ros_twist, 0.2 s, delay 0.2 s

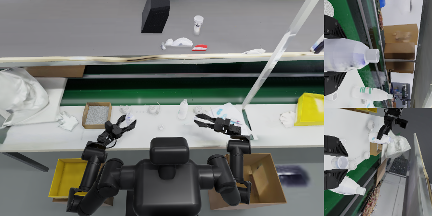R 406 -225 197, 43 88 -21, 90 -39 21, 27. L 441 203 148, 74 -63 -21, -65 -76 1, 59. Camera -160 42 1263, 52 -3 -85, -3 -100 2

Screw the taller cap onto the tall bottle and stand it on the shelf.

right_twist: {linear: {x: 0.014, y: 0.072, z: 0.128}, angular: {x: 0.08, y: -0.28, z: 0.15}}
right_gripper: {position: 0.000}
left_twist: {linear: {x: -0.014, y: -0.056, z: 0.064}, angular: {x: -0.01, y: 0.00, z: -0.41}}
left_gripper: {position: 0.018}
